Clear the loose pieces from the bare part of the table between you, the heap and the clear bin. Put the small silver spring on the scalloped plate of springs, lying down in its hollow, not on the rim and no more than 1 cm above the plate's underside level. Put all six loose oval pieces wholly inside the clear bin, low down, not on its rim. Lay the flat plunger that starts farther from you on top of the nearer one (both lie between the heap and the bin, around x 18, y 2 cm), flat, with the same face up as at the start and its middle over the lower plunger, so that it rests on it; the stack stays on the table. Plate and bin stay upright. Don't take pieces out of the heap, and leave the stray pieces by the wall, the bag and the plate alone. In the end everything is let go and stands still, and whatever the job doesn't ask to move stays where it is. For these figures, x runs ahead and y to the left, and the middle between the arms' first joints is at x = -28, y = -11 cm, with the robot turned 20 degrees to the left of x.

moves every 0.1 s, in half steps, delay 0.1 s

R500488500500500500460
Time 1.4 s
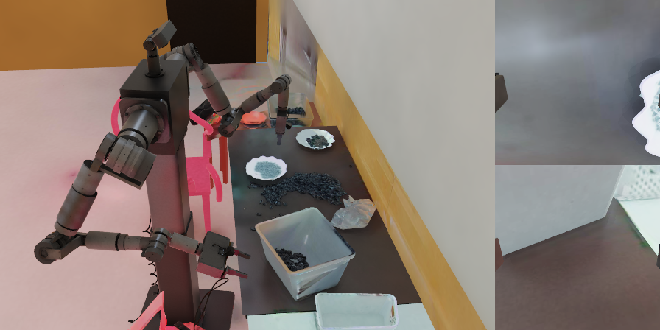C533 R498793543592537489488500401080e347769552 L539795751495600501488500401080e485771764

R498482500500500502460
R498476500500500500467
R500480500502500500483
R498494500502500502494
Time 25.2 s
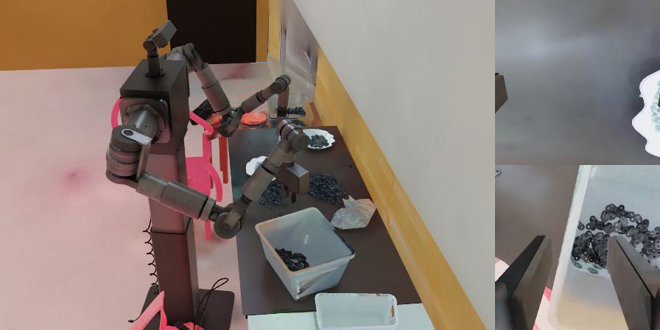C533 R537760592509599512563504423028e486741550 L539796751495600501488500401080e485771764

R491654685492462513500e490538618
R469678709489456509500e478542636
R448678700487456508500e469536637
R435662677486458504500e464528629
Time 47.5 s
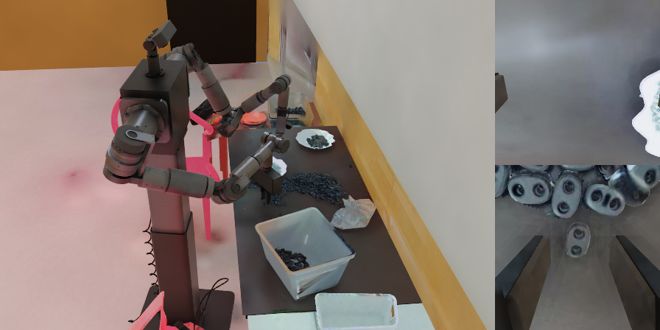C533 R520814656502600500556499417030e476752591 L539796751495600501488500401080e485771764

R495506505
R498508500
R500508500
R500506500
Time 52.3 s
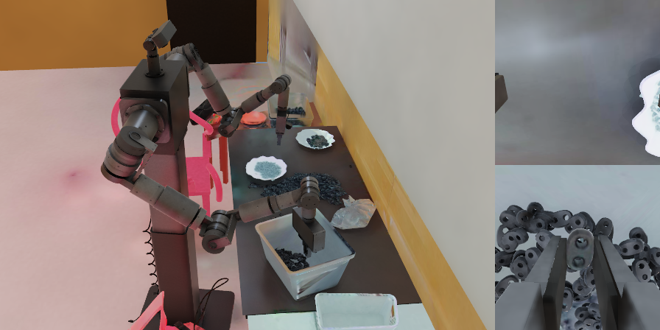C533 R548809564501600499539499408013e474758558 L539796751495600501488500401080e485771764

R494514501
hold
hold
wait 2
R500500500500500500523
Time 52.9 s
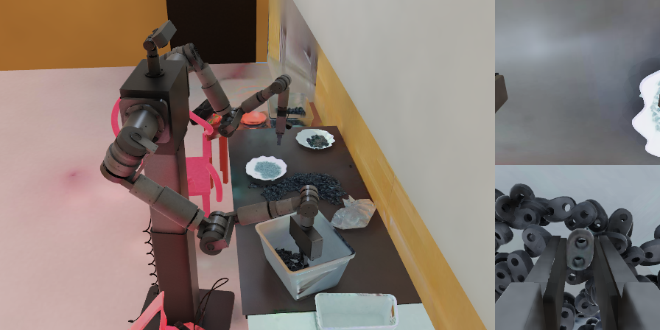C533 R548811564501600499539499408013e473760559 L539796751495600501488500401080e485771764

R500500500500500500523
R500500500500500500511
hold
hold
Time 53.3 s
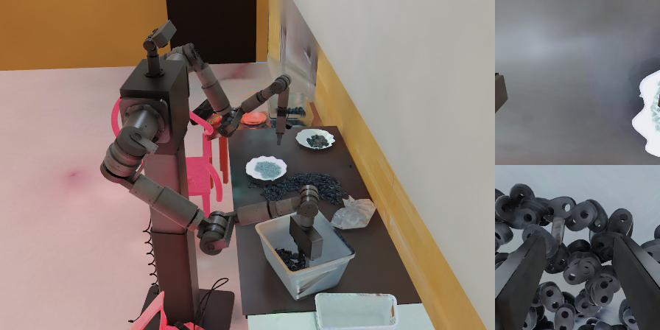C533 R548811564501600499539499408035e473759559 L539796751495600501488500401080e485771764

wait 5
R509468507504502498500e509490495
R523386525511508489500e528466484
R529294541513510478500e549438472
R512244545513506474500e560416462
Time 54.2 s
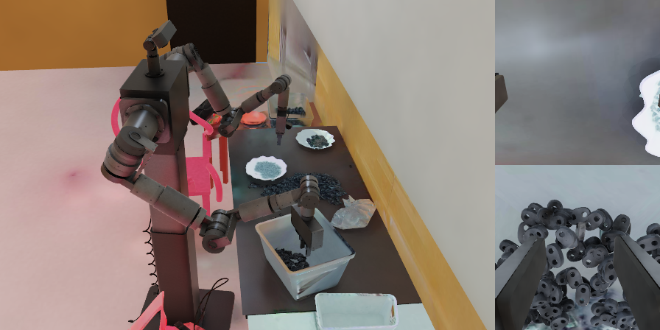C533 R550789571507599507534504406035e478753556 L539796751495600501488500401080e485771764

R481248539507500475500e560408460
R459296525501496478500e546418466
R467380510498496486500e528446478
R488452499497498494500e511476491
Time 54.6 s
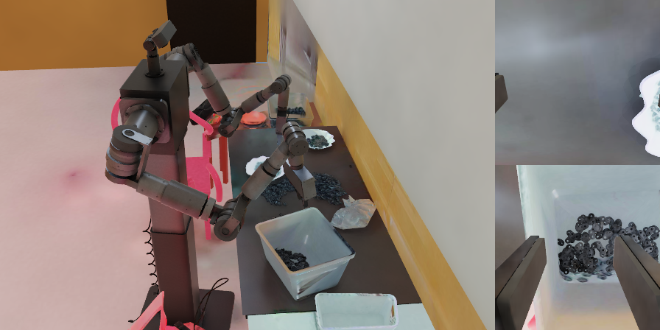C533 R544747577521597511536503407035e487739550 L539796751495600501488500401080e485771764

R500490498
hold
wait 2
R504508514e501502508
R517536552500502504500e499510528
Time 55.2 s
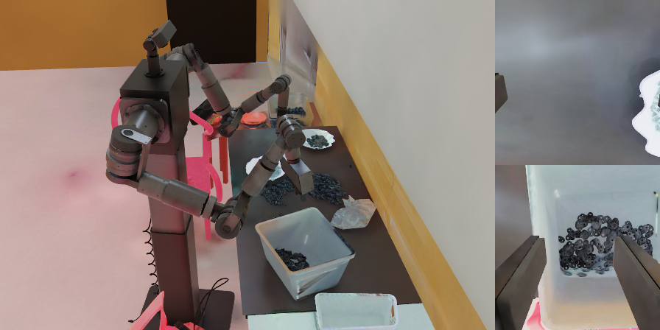C533 R544747578521597510536502407035e488738552 L539796751495600501488500401080e485771764

R527572601501504508500e498516553
R524606644499504510500e495524575
R514632676497504510500e489528594
R496654696496506513500e483528607
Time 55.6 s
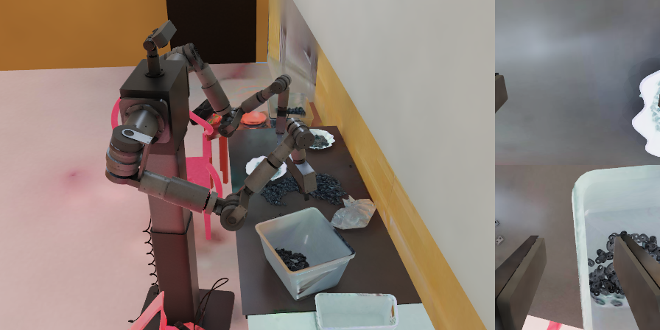C533 R550767605517598509531504405035e486742564 L539796751495600501488500401080e485771764

R477658692495508511500e477524608
R464656680495508505500e473522604
R453646659494508503500e468518597
R453618625494508501500e470512582
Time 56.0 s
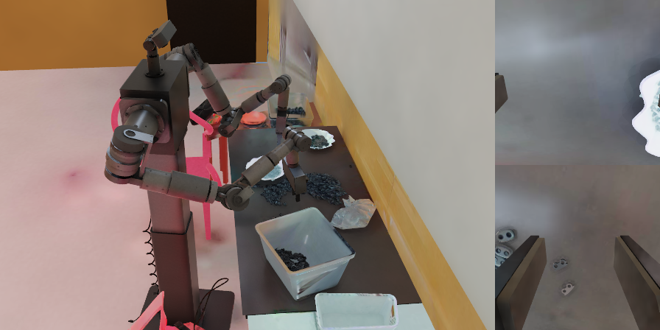C533 R546800642514599505522502403035e482746583 L539796751495600501488500401080e485771764

R463586591496506499500e475506561
R474550554e485504538
R488520520e494502515
R497504506
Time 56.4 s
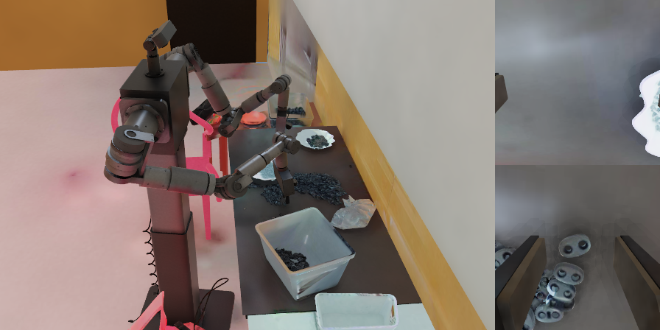C533 R540812655514599503520500402035e478748593 L539796751495600501488500401080e485771764

hold
hold
hold
R500504500
R500508500500502498500
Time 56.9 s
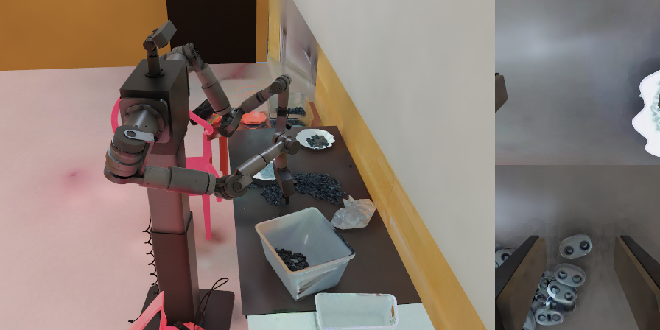C533 R540812655514599503520500402035e478748593 L539796751495600501488500401080e485771764

R498508500
R498508500
R500508500
R500506500
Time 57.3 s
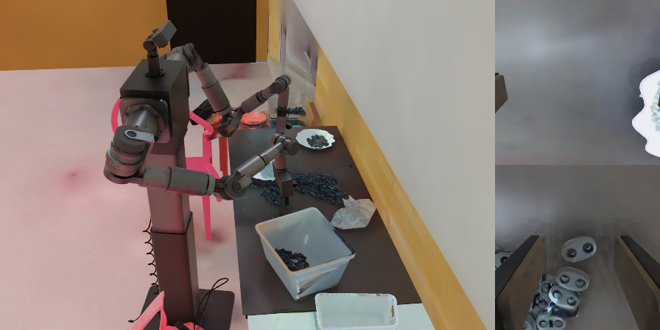C533 R540814655515599503519500402035e477749594 L539796751495600501488500401080e485771764

R498506500500502500500
R498506500e489506511
R500506500e490506513
R497508504
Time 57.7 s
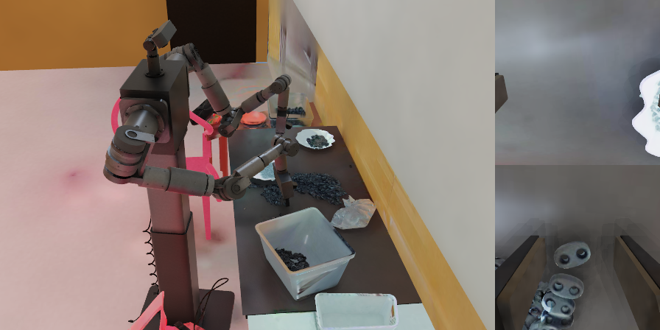C533 R540815655515599502518500402035e476750594 L539796751495600501488500401080e485771764

R498508502
R498508502500502502500
R498506502
hold
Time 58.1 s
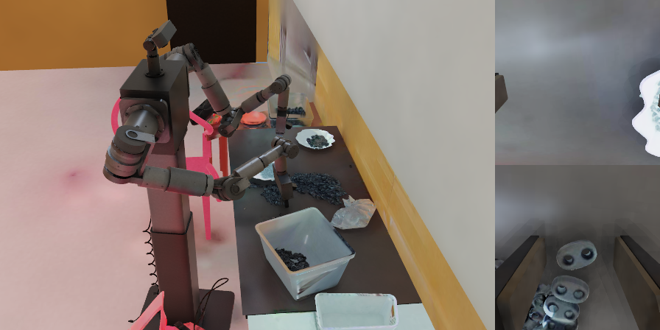C533 R540817655514599502518500402035e475750595 L539796751495600501488500401080e485771764

hold
hold
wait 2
R500502500500500500476
R500502500500500498476
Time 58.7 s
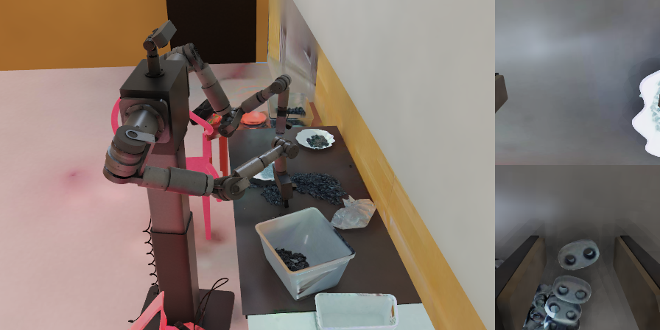C533 R540817655514599503517500402020e475750595 L539796751495600501488500401080e485771764

R500500498500500500491
R500500500500500500492
R502500500500500500493
R500500500500500500493
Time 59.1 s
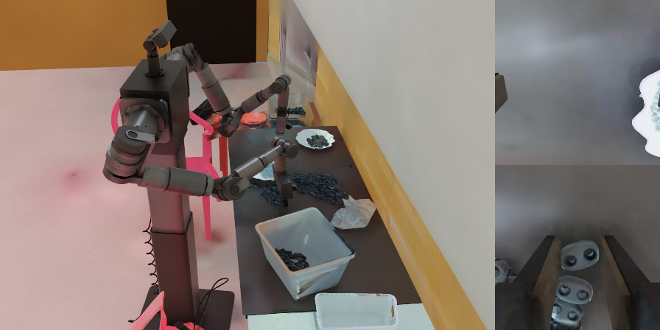C533 R540817656514599503517500402019e475750595 L539796751495600501488500401080e485771764

R500488500
R500476500
R502484500
R502494502
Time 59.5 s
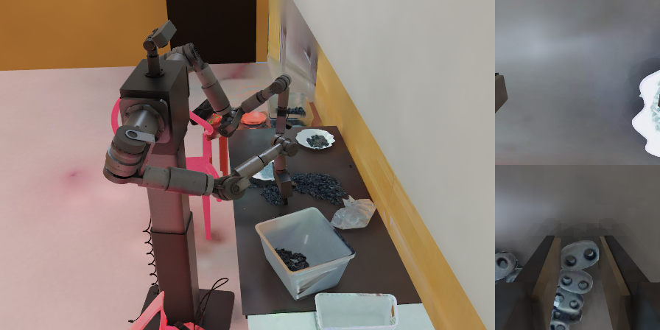C533 R540814656514599503518500402019e476750595 L539796751495600501488500401080e485771764

hold
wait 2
R501492492502504502490e503500494
R501474472505516505490e509502475
R501448441509530511490e518502447
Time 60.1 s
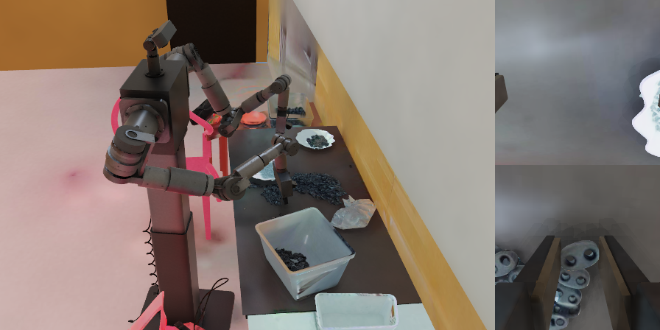C533 R539812654512599503512502401019e477750591 L539796751495600501488500401080e485771764

R501422413516542514490e523502423
R502400383516550516490e524502402
R494388358514554516490e523498392
R482378339512554515490e518496383
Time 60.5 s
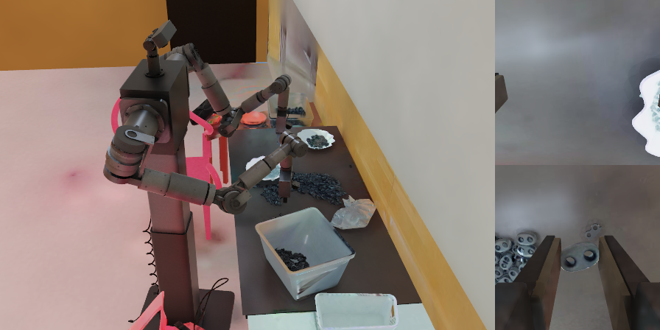C533 R536792631502599512475512404019e481750575 L539796751495600501488500401080e485771764

R472376326509552509490e511492376
R464388325505550505490e503490381
R453400334500544504490e497486392
R452422359496536502490e493486410
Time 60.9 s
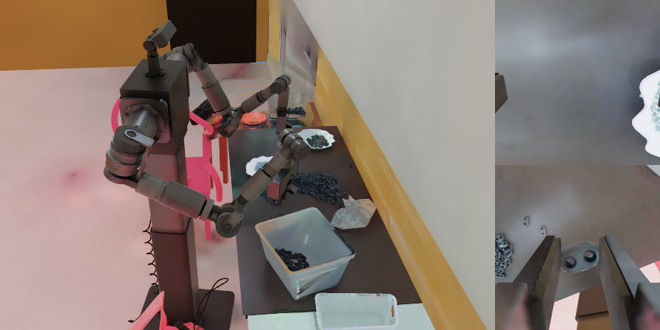C533 R527768597500599516442513420019e482748553 L539796751495600501488500401080e485771764

R460444392496528499490e492488433
R474466435498516498490e493494459
R491488473500506500490e498498482
R499498494
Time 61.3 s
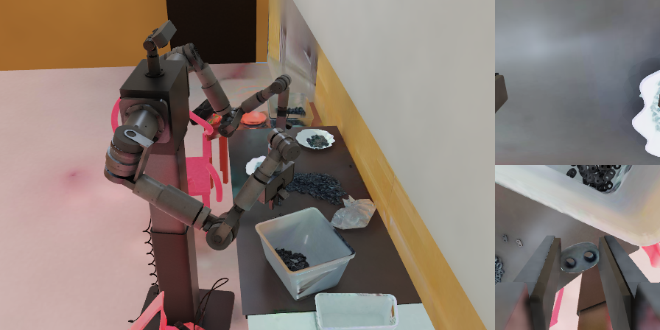C533 R521760581502599514432512428019e481746542 L539796751495600501488500401080e485771764

hold
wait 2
R512510499500504500490e498502500
R541538493502512502490e492510497
R572576481500522504490e485520496
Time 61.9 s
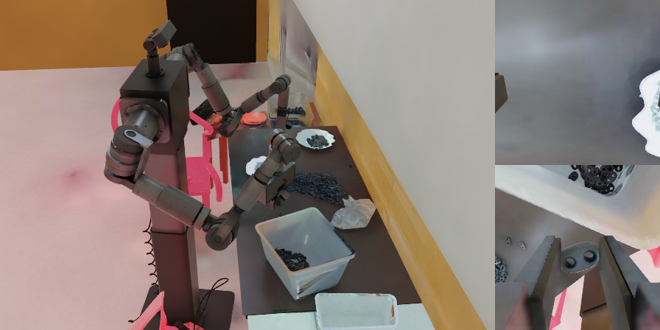C533 R525762581503599516429513431019e480747541 L539796751495600501488500401080e485771764

R590616459497528504490e479526495
R588646433493528505490e475530493
R574664410487528506490e475530493
R546662402481524508490e475528493
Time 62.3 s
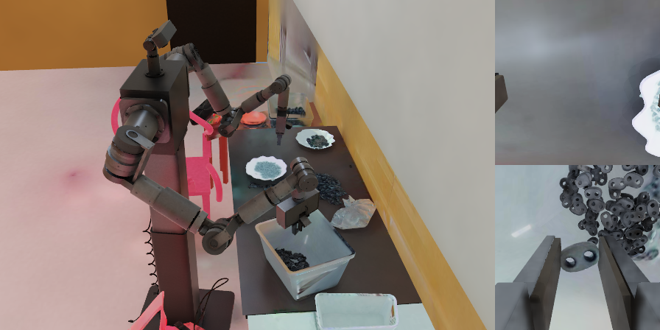C533 R546791568504599509416509447019e476752540 L539796751495600501488500401080e485771764

R521632413483514506490e481520494
R505582443489508505490e487514496
R499532478496504502490e496506499
R498508496
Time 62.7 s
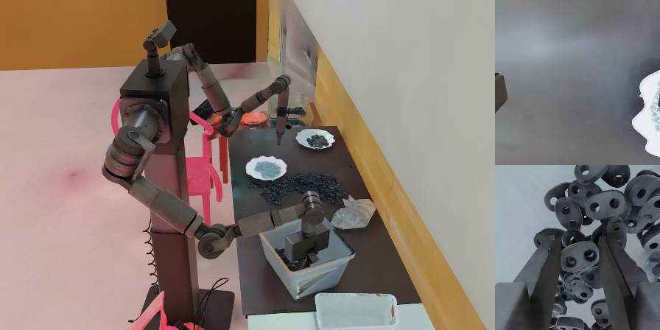C533 R548810554501600500411501454019e473756539 L539796751495600501488500401080e485771764

hold
hold
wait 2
R500500500500500500514
R500500500500500500511
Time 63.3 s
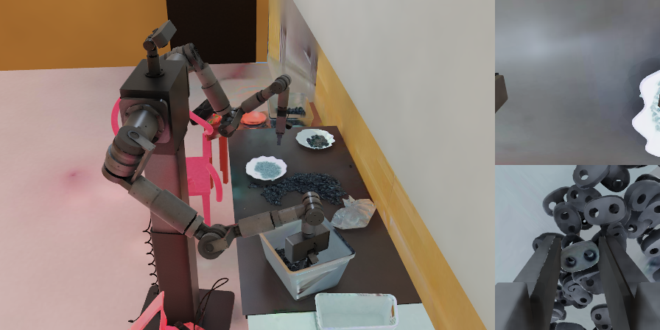C533 R548810554501600500411501453026e473756539 L539796751495600501488500401080e485771764

hold
hold
hold
hold
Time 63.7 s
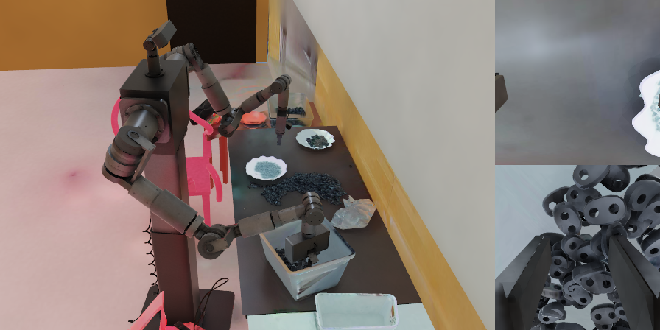C533 R548810554501600500411501453030e473756539 L539796751495600501488500401080e485771764

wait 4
R499484512e504496503
R493440543506504499500e513488508
R482392579512510499500e522480513
R470354596514510496500e529470519
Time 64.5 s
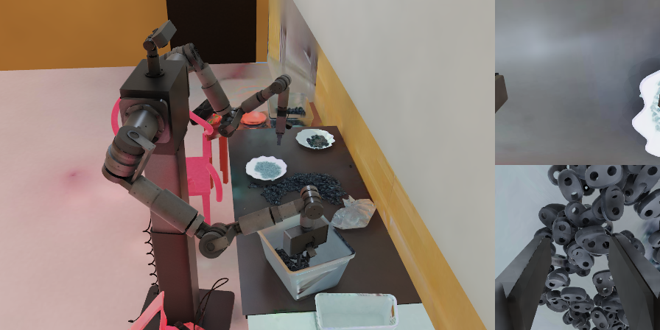C533 R545799563500600504409502458030e475753541 L539796751495600501488500401080e485771764

R452340597509508495500e533466522
R431346581506508497500e533464524
R427368559501506496500e529466523
R436402536e522472517
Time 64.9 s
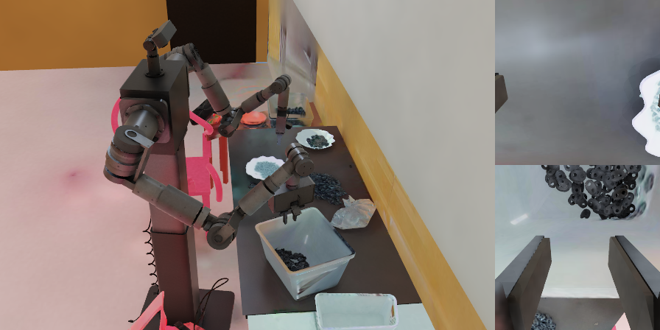C533 R531767581502600509407505465030e481748545 L539796751495600501488500401080e485771764

R462442519e514482512
R489478507e507492505
R500496504
hold
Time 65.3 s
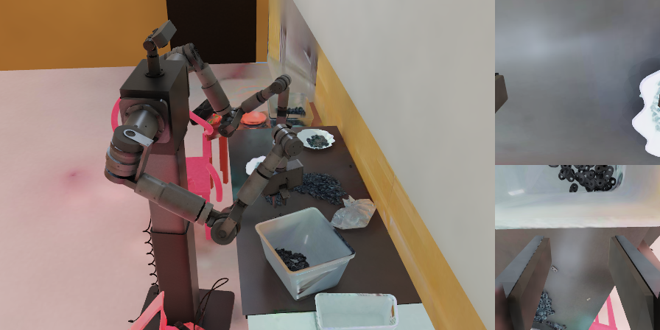C533 R526760583503600509407506464030e483745547 L539796751495600501488500401080e485771764

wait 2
R506510513e501502510
R521538552500494502500e502508532
R533578601499484506500e501514558
R533614639497476508500e498520583
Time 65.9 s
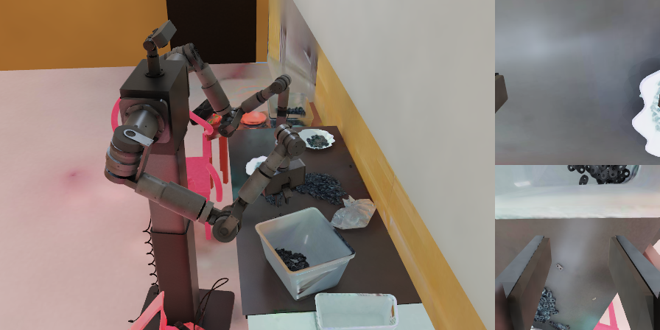C533 R531767594502600509409506460030e483746554 L539796751495600501488500401080e485771764

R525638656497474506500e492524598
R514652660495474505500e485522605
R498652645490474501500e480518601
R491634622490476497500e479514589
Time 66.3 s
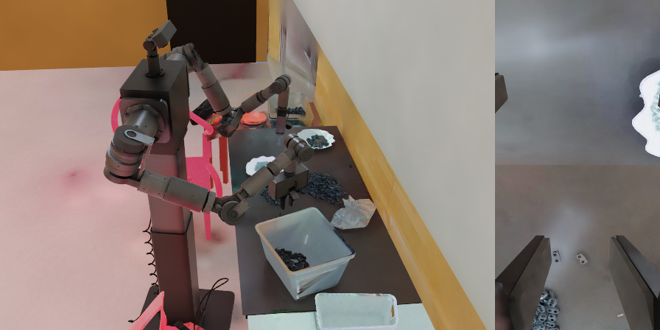C533 R536798625500600505418503443030e481750572 L539796751495600501488500401080e485771764

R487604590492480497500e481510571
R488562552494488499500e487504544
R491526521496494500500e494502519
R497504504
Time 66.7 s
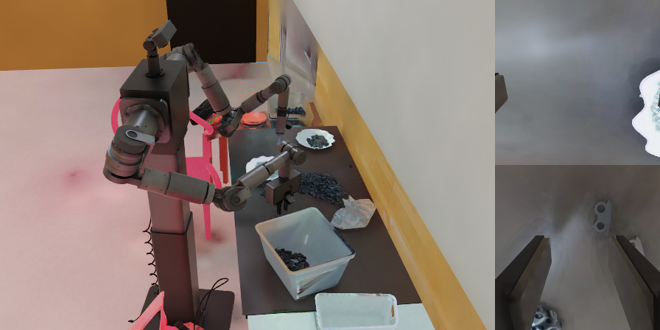C533 R534813638500600500424500435030e479752583 L539796751495600501488500401080e485771764

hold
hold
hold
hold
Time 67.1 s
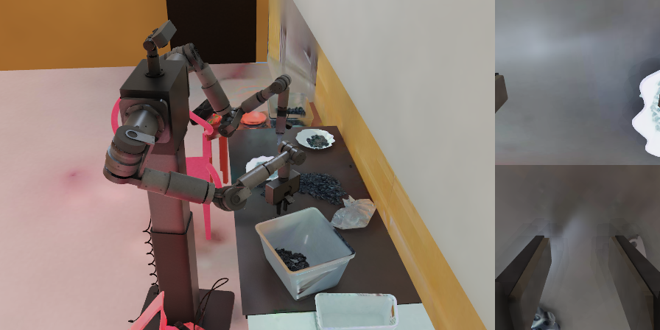C533 R534813638500600500424500435030e478752583 L539796751495600501488500401080e485771764

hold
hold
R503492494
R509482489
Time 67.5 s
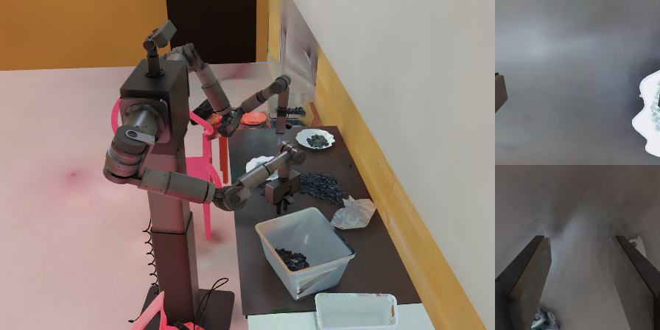C533 R534813638500600500424500435030e479751583 L539796751495600501488500401080e485771764

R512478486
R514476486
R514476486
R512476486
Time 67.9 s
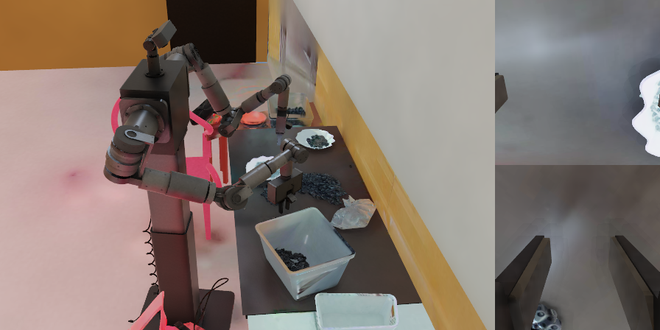C533 R537809635500600500424500435030e480749582 L539796751495600501488500401080e485771764

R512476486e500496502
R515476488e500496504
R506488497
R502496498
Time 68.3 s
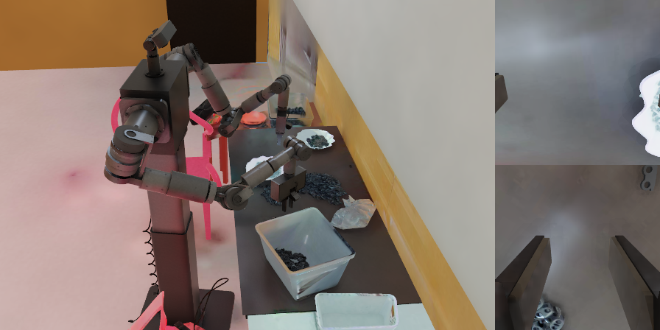C533 R539804632501600500424500435030e481748581 L539796751495600501488500401080e485771764

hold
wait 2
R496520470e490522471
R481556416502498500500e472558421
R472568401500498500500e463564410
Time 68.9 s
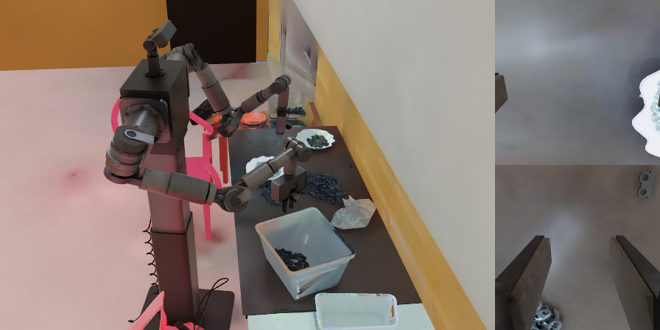C533 R538808626502600501425502434030e480751577 L539796751495600501488500401080e485771764

R480542440e478534450
R494514481
hold
hold
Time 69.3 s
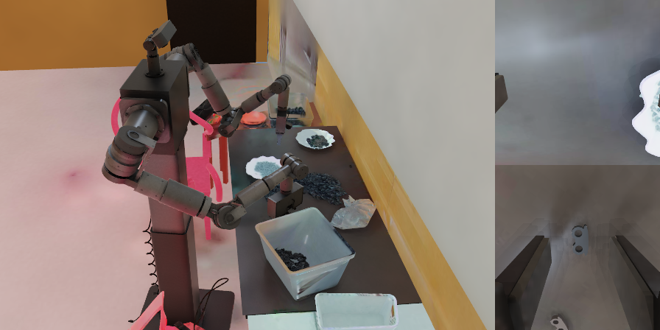C533 R535814618501600500425500434030e476757568 L539796751495600501488500401080e485771764

hold
R500502500500498500495
R500506500500498500495
R500508500
R500506500
R500506500500498500500
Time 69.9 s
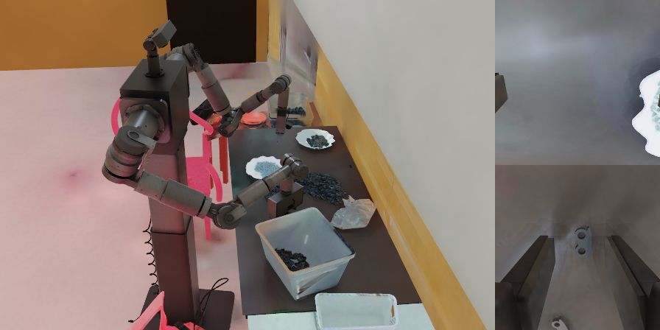C533 R536814618501600500425501433026e476758568 L539796751495600501488500401080e485771764

R500506500e491508511
R500508498e489510511
R497508504502498502500
R498508500
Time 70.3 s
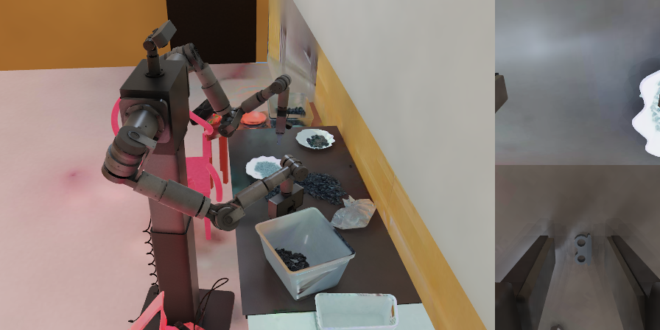C533 R536816617501600500426500432026e475759569 L539796751495600501488500401080e485771764

R498506500500498500500
R500508500
R500506500
hold
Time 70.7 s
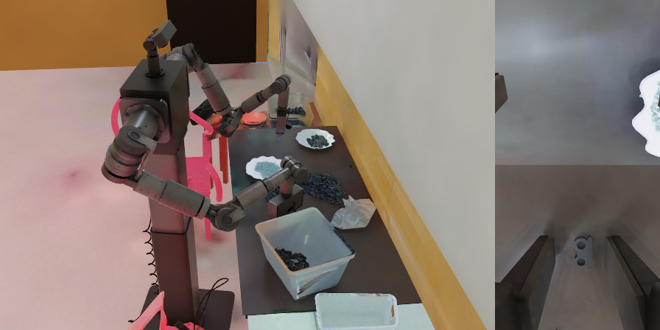C533 R536817617501600500427501432025e475759570 L539796751495600501488500401080e485771764

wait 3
R498502500
R496504500
R496504500
hold
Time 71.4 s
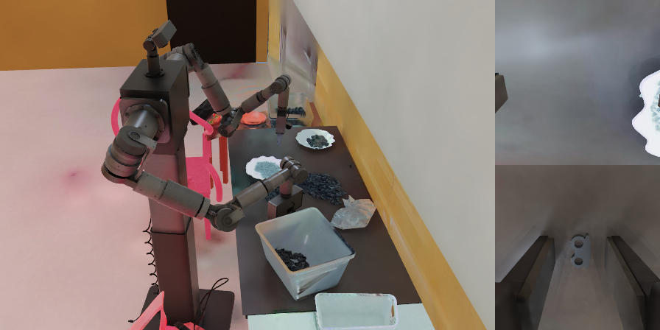C533 R535818618501600500427501432025e474759570 L539796751495600501488500401080e485771764

hold
hold
R500500500500498500475
R500500500500498500475
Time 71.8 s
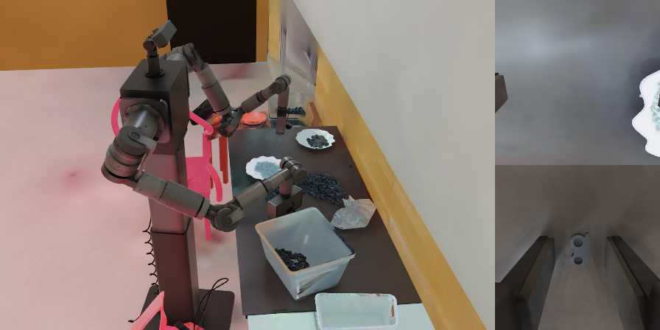C533 R535818618501600500427501431008e474760570 L539796751495600501488500401080e485771764

R500500500500500500493
R500500500500500500493
R500500500500500500493
R500488500
R500476500
R502476500
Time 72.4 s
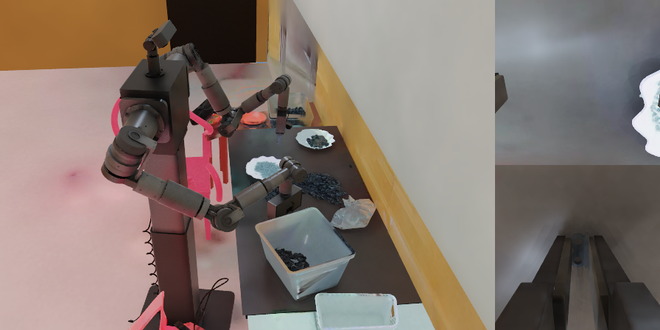C533 R534816618500600500428500431008e474759569 L539796751495600501488500401080e485771764

R504488501
hold
hold
hold
